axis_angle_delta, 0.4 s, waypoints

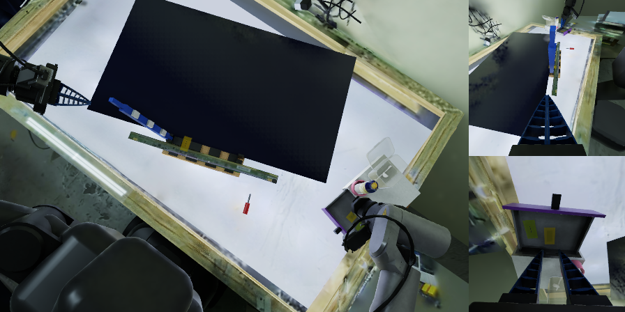R 508 -380 53, 18 -1 -98, 13 99 1, 29. L 271 396 186, 41 -75 -53, -88 -48 1, 0. Camera 249 -66 927, 18 9 -98, 60 -80 4

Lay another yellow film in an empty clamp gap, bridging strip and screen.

right position: 0.2 -0.1 -2.9; rotation: -0.35 0.46 -0.82 0.3; gripper: 2.9
left position: 0.0 0.0 0.0; rotation: -0.09 0.20 0.98 0.1
